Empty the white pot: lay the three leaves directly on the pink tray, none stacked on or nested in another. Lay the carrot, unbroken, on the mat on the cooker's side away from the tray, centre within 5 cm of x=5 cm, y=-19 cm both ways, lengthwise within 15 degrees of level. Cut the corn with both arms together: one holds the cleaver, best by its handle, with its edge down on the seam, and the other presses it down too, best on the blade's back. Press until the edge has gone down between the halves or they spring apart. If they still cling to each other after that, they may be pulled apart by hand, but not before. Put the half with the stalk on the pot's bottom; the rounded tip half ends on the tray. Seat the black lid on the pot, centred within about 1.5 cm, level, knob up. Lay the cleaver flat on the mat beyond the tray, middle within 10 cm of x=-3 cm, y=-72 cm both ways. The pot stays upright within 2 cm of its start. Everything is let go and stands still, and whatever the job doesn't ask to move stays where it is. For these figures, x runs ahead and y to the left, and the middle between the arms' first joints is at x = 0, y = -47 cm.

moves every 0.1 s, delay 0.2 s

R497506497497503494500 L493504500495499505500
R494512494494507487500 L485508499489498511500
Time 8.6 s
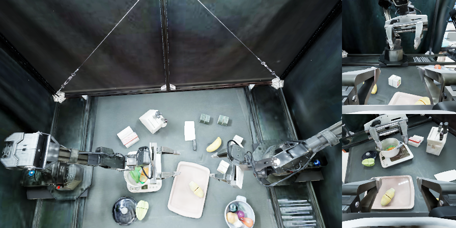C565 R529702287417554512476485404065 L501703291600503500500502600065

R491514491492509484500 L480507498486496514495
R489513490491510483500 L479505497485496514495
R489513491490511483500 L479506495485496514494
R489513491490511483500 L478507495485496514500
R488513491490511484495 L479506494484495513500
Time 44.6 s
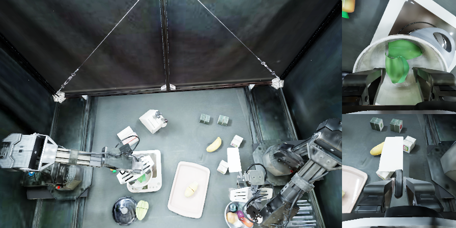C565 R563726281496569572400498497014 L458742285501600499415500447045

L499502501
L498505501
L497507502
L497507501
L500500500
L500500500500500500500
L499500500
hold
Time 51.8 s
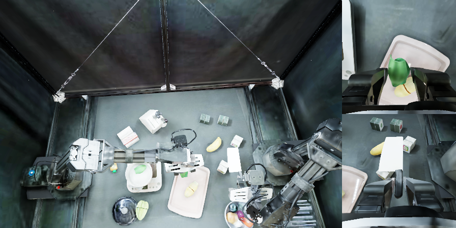C565 R563726281496569572400498497014 L505736289499600499401499486036

L509511500500522499500
L509510500500521499500
L508510500500516498500
L507512500500512498500
L506512500500507498500
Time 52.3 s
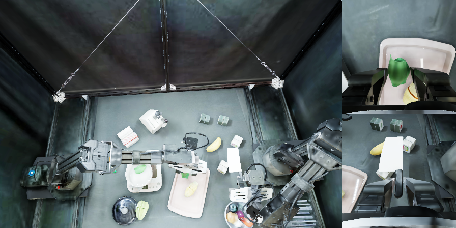C565 R563726281496569572400498497014 L508743289498600499402498520036

L504510500500503498500
L503507500
L501502500500500499514
L500500500500500500506
hold
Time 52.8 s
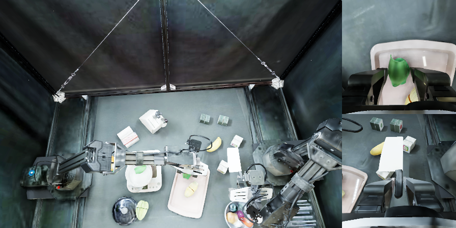C565 R563726281496569572400498497014 L510749289499600499404499528038

L500497500
L501495500
L501495500
L501495500
L502495503
L502496506
L503496507
L504496508
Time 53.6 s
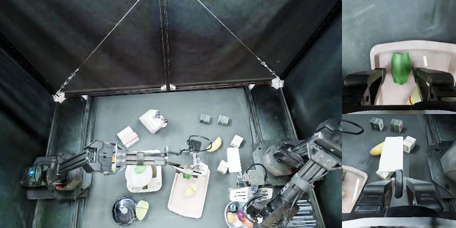C565 R563726281496569572400498497014 L509750290498600499404499528043

L505497507
L504498506
L502500503
L501502502
hold
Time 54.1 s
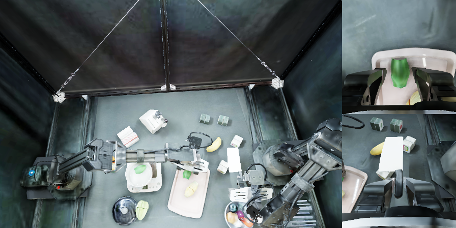C565 R563726281496569572400498497014 L510748293499600499404500528043

hold
L502504500
L503507500
L502507500
L500507500
L499507500
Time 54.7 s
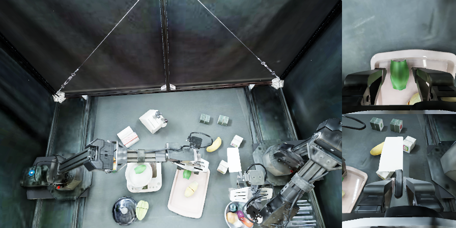C565 R563726281496569572400498497014 L511750293499600499404499528043

L498508500
L495510500
L494511500
L500500500
L500500500500500500500
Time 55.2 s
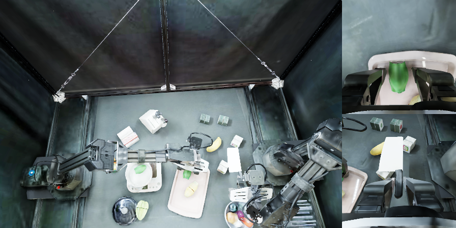C565 R563726281496569572400498497014 L511751293500600499404501528043

hold
hold
L500501500500500500495
L499501500500500500495
L499502500500500500494
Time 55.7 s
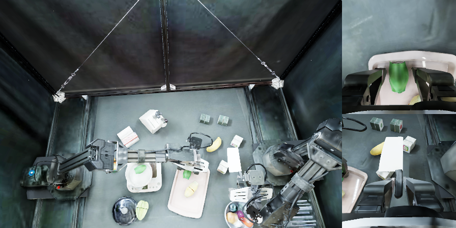C565 R563726281496569572400498497014 L511751293500600499404500528042

L500501499500500500494
L499501499500500500494
L499501499500500500494
L499501499500500500494
L499501499500500500494
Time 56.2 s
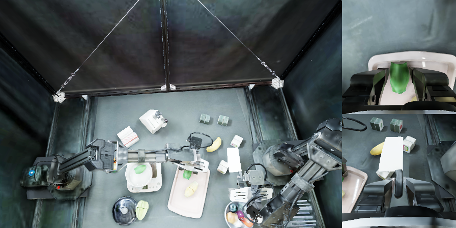C565 R563726281496569572400498497014 L511751293501600499404501528033

L499501499500500500495
L499501499500500500507
hold
hold
hold
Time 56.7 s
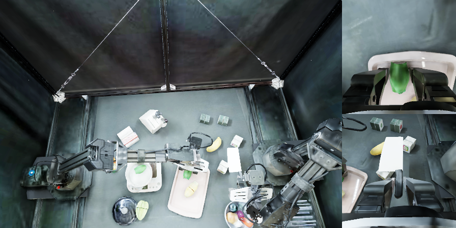C565 R563726281496569572400498497014 L511751293501600499404501528032

L498502499
L499501499
L499495499
L499489499
L499480499
L500471500
L504472500
L505478500
L505484500
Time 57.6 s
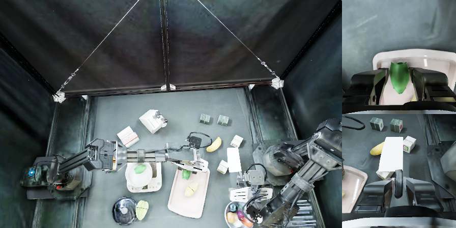C565 R563726281496569572400498497014 L510748293498600499404498528032

L504486500
L504486500
L503489500
L502495499
L501497500
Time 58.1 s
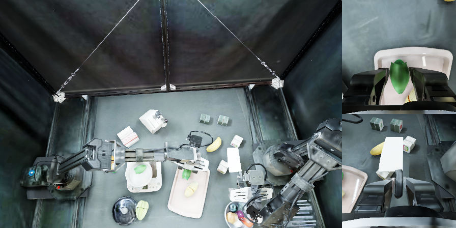C565 R563726281496569572400498497014 L511745293500600499404500528032

hold
hold
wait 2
L499490494
L496479489
L492481477
